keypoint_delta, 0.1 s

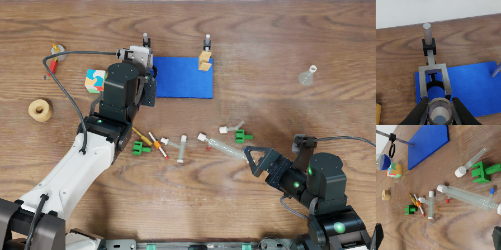R 172 763 183, -54 55 64, 64 76 -11, 92. L -102 721 383, 16 52 84, 98 1 -19, 20. Camera 906, 1 95 32, 100 -1 0

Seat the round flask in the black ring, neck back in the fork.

R500500500 L500498501481498505520499497
